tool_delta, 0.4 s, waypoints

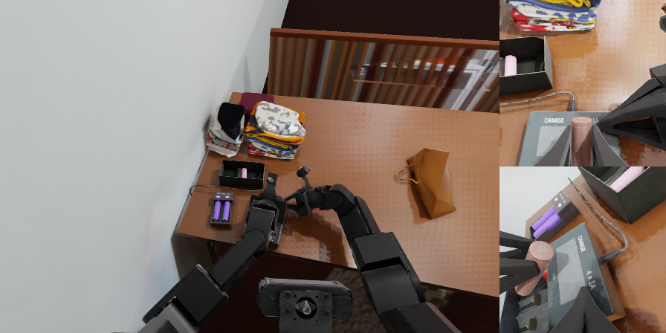R 99 827 526, -88 46 15, 41 53 74, 0. L 61 783 515, 22 59 77, 96 -2 -27, 17. Camera 871, -1 77 63, 100 1 0

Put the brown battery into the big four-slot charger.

R476506503499496505500 L483498495501503501483
